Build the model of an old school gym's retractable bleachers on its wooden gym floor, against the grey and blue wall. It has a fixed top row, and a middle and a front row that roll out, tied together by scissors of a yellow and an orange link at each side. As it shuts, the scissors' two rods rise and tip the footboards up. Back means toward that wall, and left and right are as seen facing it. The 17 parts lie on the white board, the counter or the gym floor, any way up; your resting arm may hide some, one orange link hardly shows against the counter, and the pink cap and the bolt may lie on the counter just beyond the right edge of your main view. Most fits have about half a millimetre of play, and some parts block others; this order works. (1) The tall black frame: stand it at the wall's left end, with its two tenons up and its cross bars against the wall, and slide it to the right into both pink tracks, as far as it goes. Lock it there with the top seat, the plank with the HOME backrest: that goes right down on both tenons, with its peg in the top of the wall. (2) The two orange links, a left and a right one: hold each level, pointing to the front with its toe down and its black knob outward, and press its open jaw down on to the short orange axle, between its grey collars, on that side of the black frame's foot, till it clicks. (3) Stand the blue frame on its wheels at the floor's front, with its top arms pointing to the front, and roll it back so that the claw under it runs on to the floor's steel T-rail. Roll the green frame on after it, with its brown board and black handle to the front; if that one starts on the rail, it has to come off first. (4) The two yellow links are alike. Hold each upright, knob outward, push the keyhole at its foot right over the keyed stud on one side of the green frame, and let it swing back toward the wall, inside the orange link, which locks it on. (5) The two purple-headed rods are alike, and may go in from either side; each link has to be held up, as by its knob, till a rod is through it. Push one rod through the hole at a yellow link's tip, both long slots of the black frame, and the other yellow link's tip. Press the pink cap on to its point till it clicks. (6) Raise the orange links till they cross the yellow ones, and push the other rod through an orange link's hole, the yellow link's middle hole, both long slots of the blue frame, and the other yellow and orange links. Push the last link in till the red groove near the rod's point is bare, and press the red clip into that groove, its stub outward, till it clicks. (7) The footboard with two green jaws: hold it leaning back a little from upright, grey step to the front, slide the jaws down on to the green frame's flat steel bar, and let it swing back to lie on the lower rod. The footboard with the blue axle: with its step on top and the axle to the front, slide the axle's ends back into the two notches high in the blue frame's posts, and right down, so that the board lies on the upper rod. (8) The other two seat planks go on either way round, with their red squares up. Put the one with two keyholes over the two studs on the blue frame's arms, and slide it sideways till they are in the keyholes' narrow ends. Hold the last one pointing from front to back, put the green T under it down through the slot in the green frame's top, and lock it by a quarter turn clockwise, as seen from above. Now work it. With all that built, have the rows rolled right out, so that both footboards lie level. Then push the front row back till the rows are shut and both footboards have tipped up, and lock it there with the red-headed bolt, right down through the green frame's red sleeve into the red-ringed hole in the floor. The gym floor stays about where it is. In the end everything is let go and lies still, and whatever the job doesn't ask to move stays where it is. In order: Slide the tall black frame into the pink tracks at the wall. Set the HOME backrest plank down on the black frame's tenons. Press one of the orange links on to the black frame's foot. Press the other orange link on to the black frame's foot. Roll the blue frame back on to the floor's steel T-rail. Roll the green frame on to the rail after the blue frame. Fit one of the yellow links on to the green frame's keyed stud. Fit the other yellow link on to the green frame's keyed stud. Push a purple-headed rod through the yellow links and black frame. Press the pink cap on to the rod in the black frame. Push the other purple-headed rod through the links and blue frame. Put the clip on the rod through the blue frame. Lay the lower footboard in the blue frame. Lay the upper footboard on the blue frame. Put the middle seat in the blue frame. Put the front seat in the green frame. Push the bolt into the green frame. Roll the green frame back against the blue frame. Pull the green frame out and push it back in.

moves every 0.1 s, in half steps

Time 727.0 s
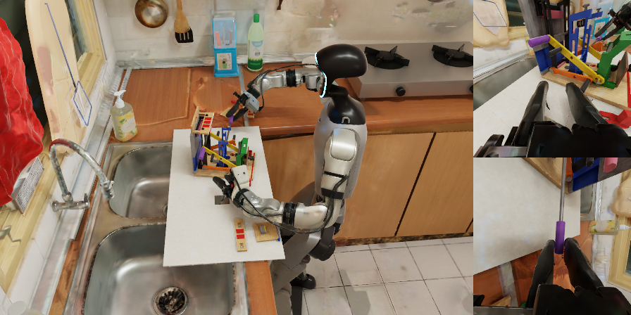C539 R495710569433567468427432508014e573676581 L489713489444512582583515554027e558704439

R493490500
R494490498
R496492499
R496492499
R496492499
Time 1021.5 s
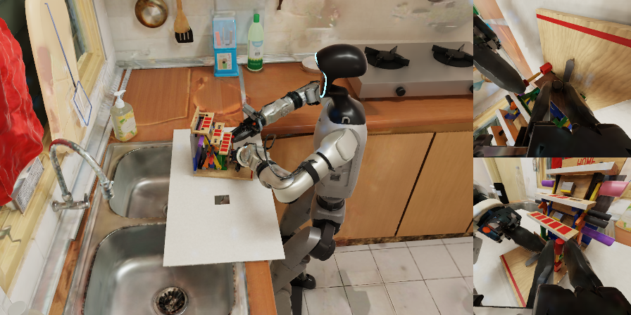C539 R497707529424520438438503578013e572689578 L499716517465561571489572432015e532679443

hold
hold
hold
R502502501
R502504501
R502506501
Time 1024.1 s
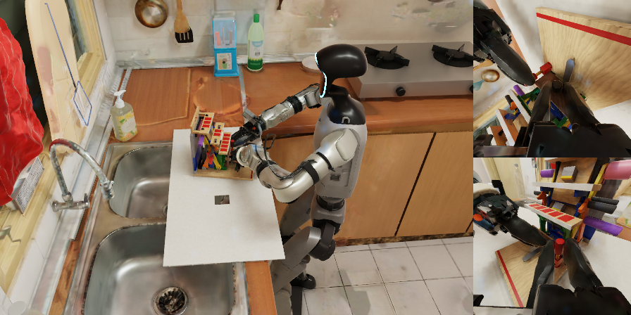C539 R496711529423519439438503578013e573692577 L498716517464561570489572432015e532679443

R501510498
R501508498
R503508500
R503508500
R503508500
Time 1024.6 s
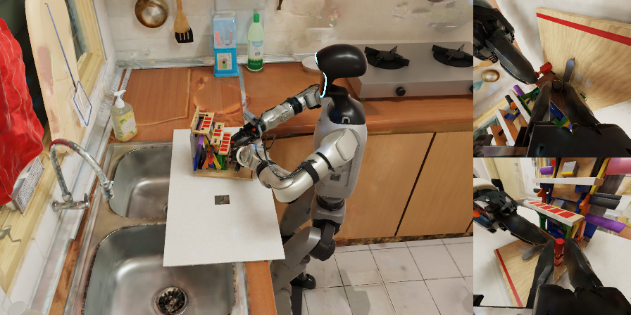C539 R497713529423519439438503579013e573693576 L498716517464561570489572432015e532679443

R501510498
R501506498
R503506500
R503506500
R503506500
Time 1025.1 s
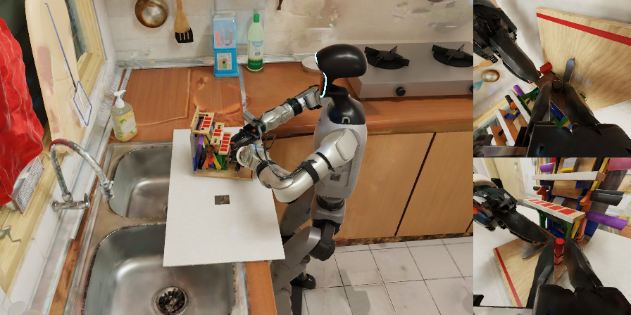C539 R497714529423519439438503578013e573693576 L498716517464561570489572432015e532679443

R501508498
R501508498
R503508500
R502506501
R503506500
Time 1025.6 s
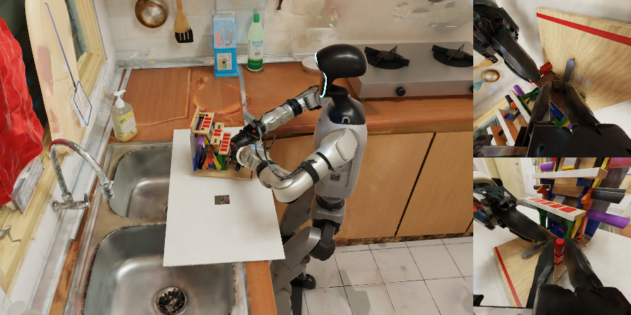C539 R497714529423519439438503578013e573694576 L498716517464561570489572432015e532679443

R502506501
R503506500
R503506500
R503506500
R501506498
R501506498
R500504500
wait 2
R500500500500498500514 L501502498500498500514
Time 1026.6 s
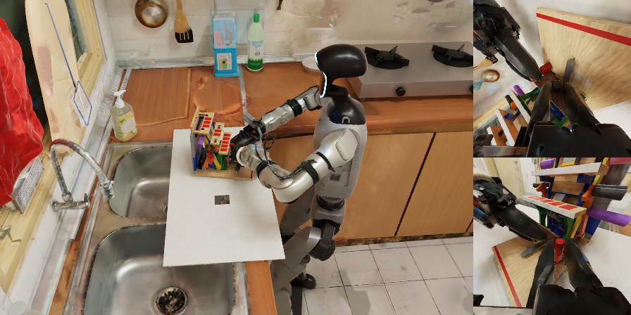C539 R497715529423520439438503578013e573694576 L498716517464561570489572432015e532679443

R500500500500498500512 L501502498500498500514
R500498500500500500509 L503502500500500500511
R497494500 L506506499
R497494500 L504506498
R497494500 L502504497
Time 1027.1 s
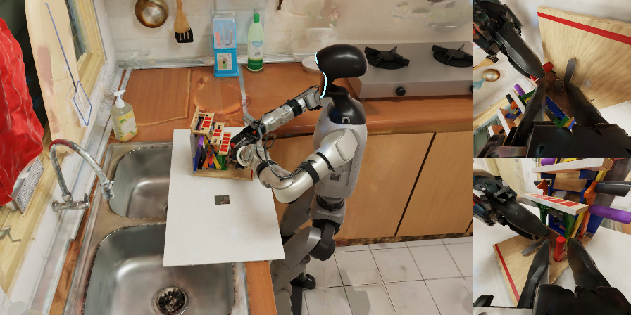C539 R497716529424521438437503578023e573694576 L498715517464561571489572432028e532679443

R498494499
R498496499
R498496499
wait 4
R510498507 L503492492
R519496514 L506484485
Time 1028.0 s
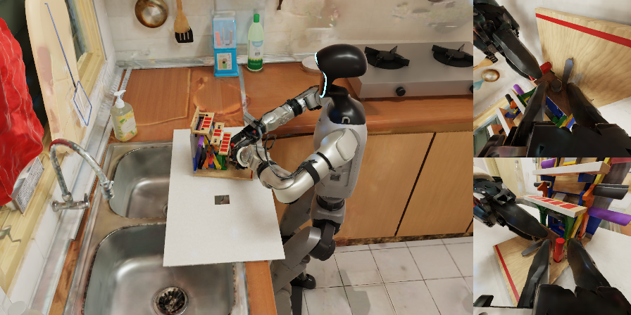C539 R497715529424520438438502578023e573693576 L499715515464561570489572431028e533679442

R528496519 L510478480
R528494519 L514478481
R527494518 L516478482
R527494518 L516478482
R525494516 L515482484
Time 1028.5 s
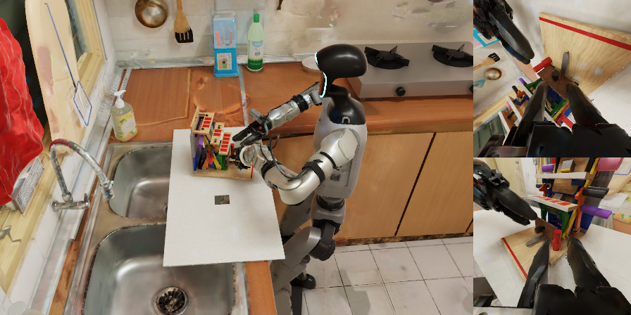C539 R503714534423520439438502578023e579690579 L501710510463561570489572431028e536675437

R519488512497496500500 L504490481500494497500
R512482507496492502500 L495498476498488496500
R510478507495490504500 L487500470498484493500
R510480510493488502500 L484502468498482493500
R508484513496490502500 L484502471498482493500
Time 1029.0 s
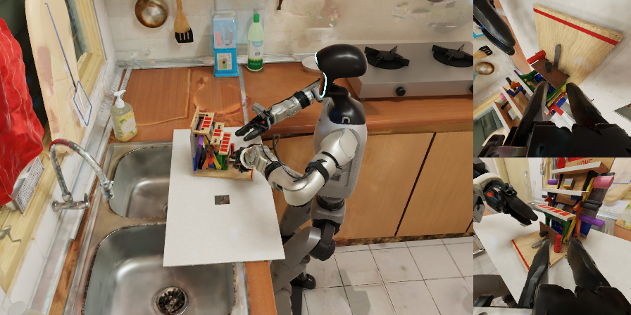C539 R505709535427516433432502574023e581687580 L499710505459563566496571429028e538673434

R508486513496492502500 L490496473498482496500
R508486513498494503500 L493488470497484498500
R508486513498494503500 L494486471497484500500
R508486513498494503500 L496486475498486499500
R506490512497494500500 L497488478498488499500
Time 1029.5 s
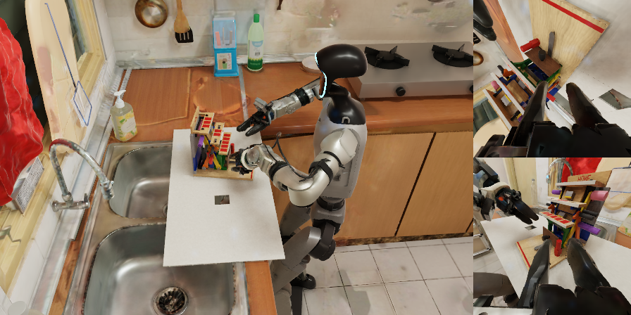C539 R507705536431511428428501569023e581685581 L498707499452565559504569428028e541671431

R506490512497496500500 L497488478498488499500
R506492512499496502500 L497490480500490500500
R504494511 L498492483500490500500
R504496511500498500500 L495494484500490500500
R504496511500498500500 L492496487500490500500
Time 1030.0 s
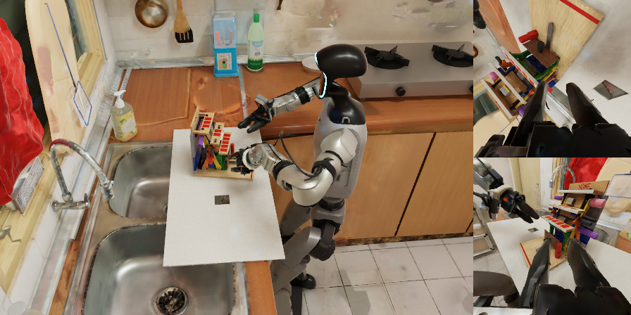C539 R508702537434509425425500566023e582684581 L497705495448564556508569428028e543669430

R506496512500498500500 L491498486500490500500
R504496511500498500500 L491498486501492498500
R504498511500498500500 L491498486501492498500
R504498511 L492498487501492498500
R504498511500498500500 L491498488500492500500
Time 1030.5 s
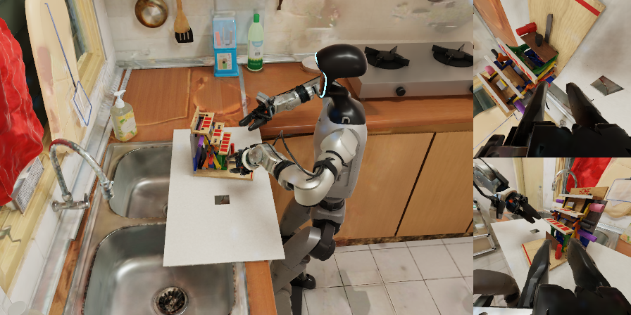C539 R508701538436507424423499564023e582683581 L496704493445564554511569429028e544668429

R503498510 L491498488500492500500
R501498508 L494498491500494500500
R501500508500500500500 L496498489
R502500507 L496500489500494500500
R502500507 L494500491
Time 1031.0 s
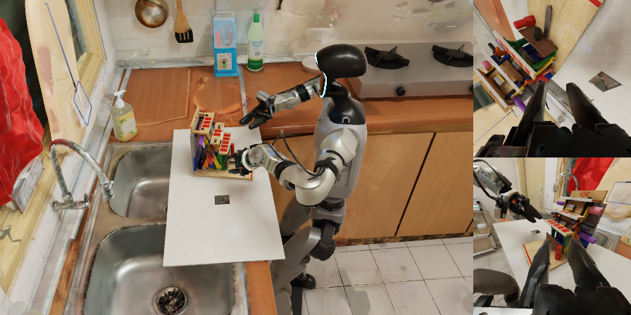C539 R509699538437506423422498563023e582683581 L495703492443564552513569429028e545667429

R502500507500500497500 L495500494
R504500508500498497500 L493500492501494498500
R504500508 L494500491501494498500
R501500508500500500500 L493500490500494500500
R500500510 L494500491500494500500
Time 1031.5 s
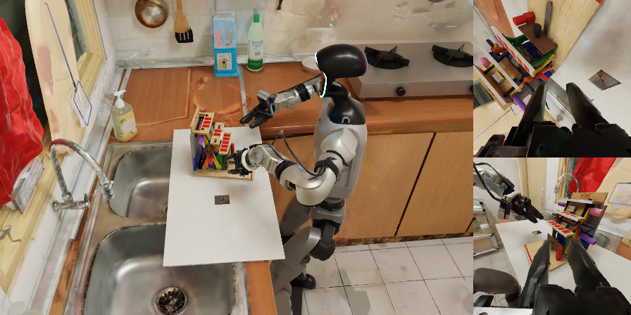C539 R510698538438505421421498562023e582682581 L495703491442563551514570430028e545667428

R501500508 L493500492
R501502508501500498500 L494500491500494500500
R503502510 L494500491
R502502507500498500500 L494500491
R501502508 L496500492
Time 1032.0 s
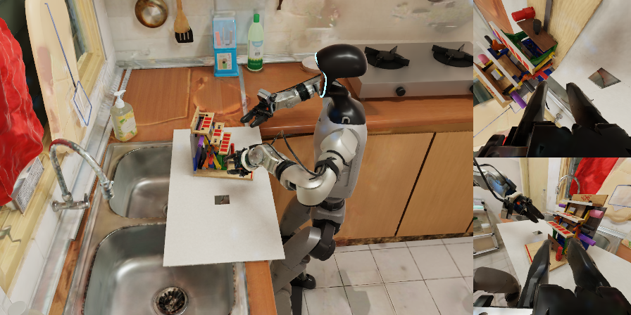C539 R510698539439505421421497561023e583682581 L494703490440563550515570430028e545667428

R500502507 L496502495
R500502507 L498502496
R499504504 L498502496
R499504504 L498502496
L497502498
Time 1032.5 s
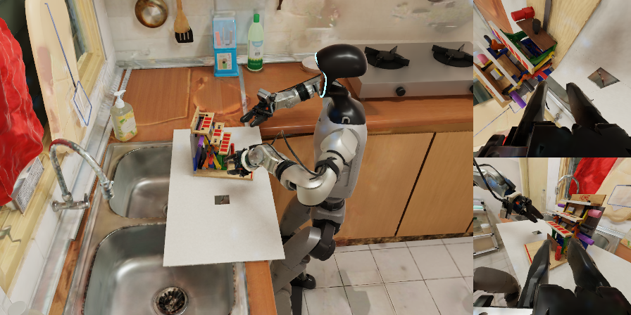C539 R510698539439505421421497561023e583682581 L494703490441563550515570430028e545667428

L497500498
hold
hold
hold
hold
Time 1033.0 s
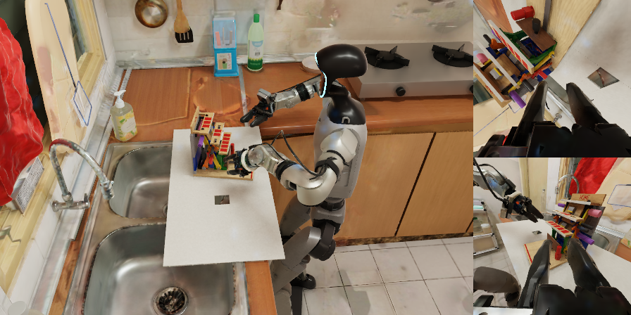C539 R510698539439505421421498561023e583682581 L494703489440563550516570430028e545667428

hold
hold
hold
hold
hold
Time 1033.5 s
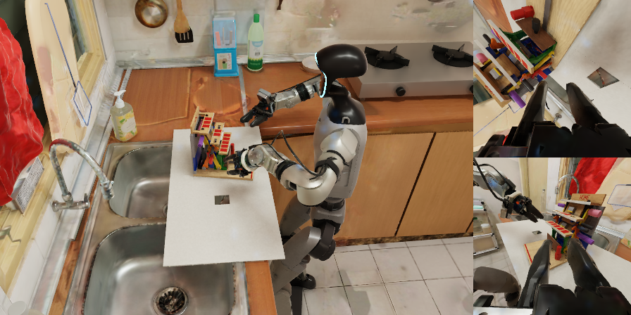C539 R510698539439505421421498561023e583682581 L494703489440563550516570430028e545667428

hold
hold
hold
hold
hold
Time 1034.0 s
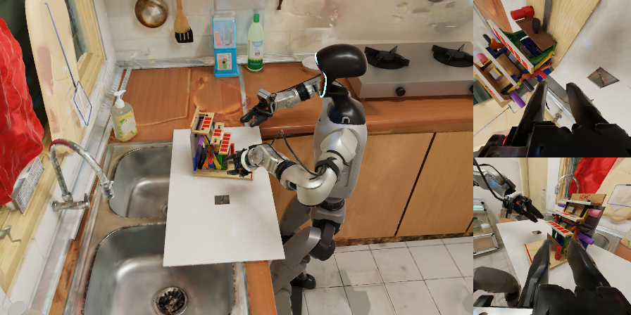C539 R510698539439505421421498561023e583682581 L494703489440563550516570430028e545667428

done
